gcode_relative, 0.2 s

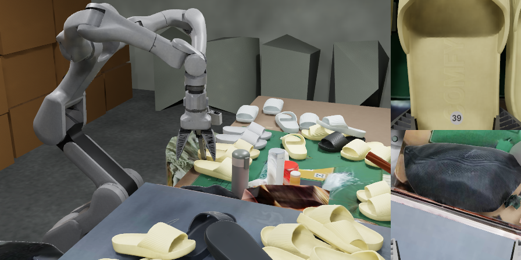R 518 -274 238, 0 2 -100, 96 28 0, 116. L 395 216 33, 17 0 -98, -3 -100 0, 82. Camera 1026 -1664 879, -32 88 -34, 94 34 0

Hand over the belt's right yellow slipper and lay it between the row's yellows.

T1 G91 G1 X10.1 Y-25.9 Z-2.1 A-3.5 B-1.8 C6.9 S117.7
T2 G91 G1 X-0.3 Y-0.3 Z-5.9 A0.0 B0.0 C0.0 S75.1
